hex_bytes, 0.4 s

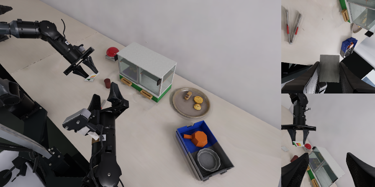R -106 357 288, -11 -10 99, 77 -64 2, 74. L -209 461 477, 63 72 -30, 78 -58 24, 39. Camera 698, 0 78 63, 100 0 0

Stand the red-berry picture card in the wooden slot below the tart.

8CB67B8509FC90B7BA3E952B81E7A26E76617BEAA2
